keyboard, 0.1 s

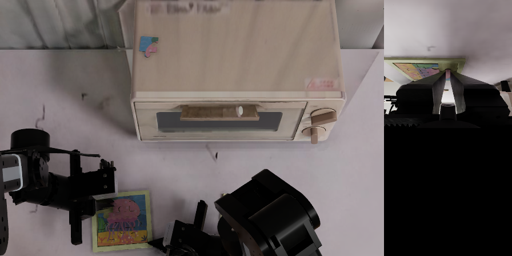R -66 1100 262, -92 34 19, -20 0 -98, 0. L -157 1098 337, 64 77 5, -9 1 100, 7. Camera 1112, 0 91 41, 100 0 0

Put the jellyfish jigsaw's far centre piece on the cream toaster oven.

L> r2 x7
